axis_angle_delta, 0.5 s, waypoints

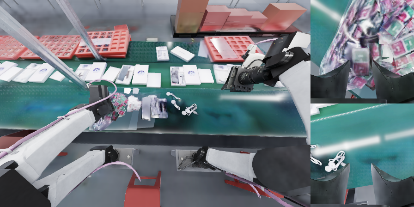R 333 -368 204, 53 -11 -84, -21 -98 0, 42. L 254 322 63, 44 51 -73, 52 -82 -26, 44. Camera 53 -1 571, 45 1 -90, 3 -100 0

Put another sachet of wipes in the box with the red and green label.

right position: 0.0 0.0 0.0; rotation: -0.90 0.10 -0.43 0.1; gripper: 4.2
left position: 0.0 0.0 0.0; rotation: 0.67 -0.35 0.65 0.6; gripper: 2.6
